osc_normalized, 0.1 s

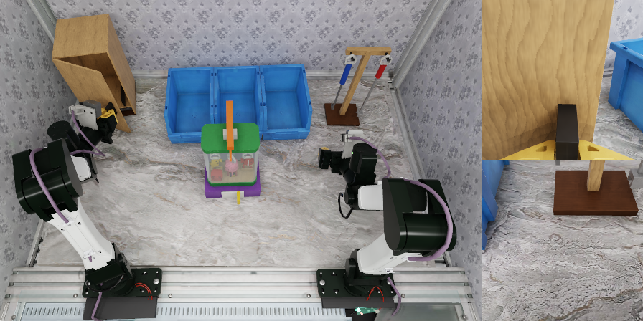R 377 -311 68, 87 0 -49, 0 -100 1, 94. L 466 391 140, 94 -32 -12, -32 -95 0, 10. Camera -153 -5 943, 49 0 -87, 0 -100 0

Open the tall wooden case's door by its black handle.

[0.000, 0.000, 0.000, 0.000, 0.000, 0.000, -1.00, -0.028, 0.038, -0.001, -0.011, 0.006, -0.027, 0.81]
